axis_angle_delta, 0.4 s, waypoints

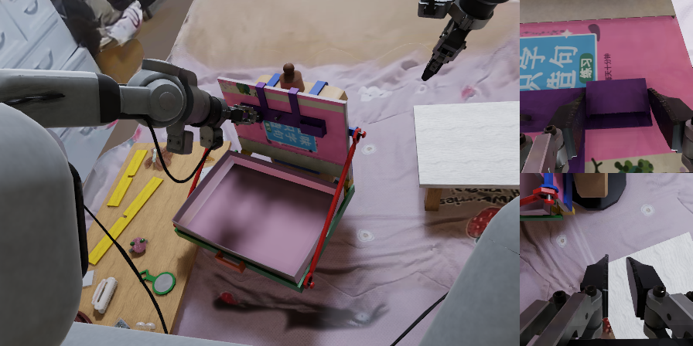R 639 -278 378, 16 36 -92, 93 -36 2, 18. L 649 85 288, 67 -24 -70, 32 95 -1, 50. Camera 1 -193 860, 61 29 -74, 19 -96 -22

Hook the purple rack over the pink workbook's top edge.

right position: 0.0 0.0 0.0; rotation: -0.64 0.50 0.59 0.6; gripper: 1.9
left position: 0.1 0.1 -0.3; rotation: 0.58 -0.33 0.74 0.2; gripper: 1.5
